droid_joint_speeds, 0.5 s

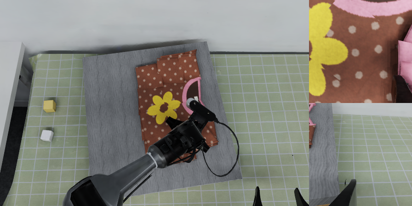R joints -1 -2 0 -7 25 1, 174 -313 174, 94 -4 -34, -1 -100 8, 100. L joints -52 122 -108 13 63 -22, 343 -70 143, 29 -10 -95, -59 -80 -10, 12. Camera 91 23 1005, 38 1 -93, 3 -100 0

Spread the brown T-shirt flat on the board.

[0.00, 0.00, 0.00, 0.00, 0.00, 0.00, 0.00, 0.00, 0.00, 0.01, 0.00, -0.01, 0.00, 1.00]
